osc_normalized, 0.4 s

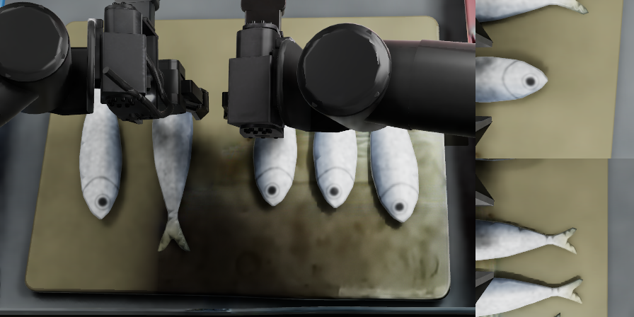R 446 39 886, 22 0 -97, -1 -100 0, 68. L 458 177 863, 11 -1 -99, 5 -100 2, 73. Camera 153 -2 1624, 30 11 -95, 3 -99 -10

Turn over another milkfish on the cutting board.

[0.000, 0.004, 0.008, 0.003, 0.004, 0.000, -0.28, 0.005, 0.003, -0.005, 0.018, -0.004, 0.000, -0.37]
